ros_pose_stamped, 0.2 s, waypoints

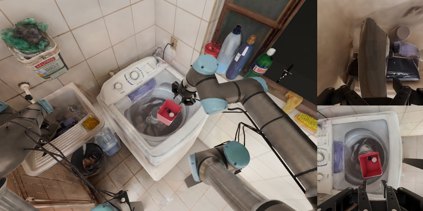R 340 -186 433, 25 9 -97, -91 -33 -26, 36. L 590 608 181, -5 -2 -100, 34 -94 0, 88. Camera -19 84 1081, 48 -21 -85, -40 -91 0
right_pose: {position: {x: 0.3400, y: -0.1858, z: 0.4332}, orientation: {x: -0.811, y: 0.569, z: -0.076, w: 0.108}}
right_gripper: {position: 0.0362}
left_pose: {position: {x: 0.5904, y: 0.6078, z: 0.1811}, orientation: {x: 0.985, y: 0.173, z: -0.028, w: 0.007}}
left_gripper: {position: 0.0875}

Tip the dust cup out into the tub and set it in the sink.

right_pose: {position: {x: 0.3403, y: -0.1857, z: 0.4332}, orientation: {x: -0.811, y: 0.569, z: -0.077, w: 0.108}}
right_gripper: {position: 0.0359}
left_pose: {position: {x: 0.5925, y: 0.6086, z: 0.2051}, orientation: {x: 0.985, y: 0.172, z: -0.027, w: 0.007}}
left_gripper: {position: 0.0876}
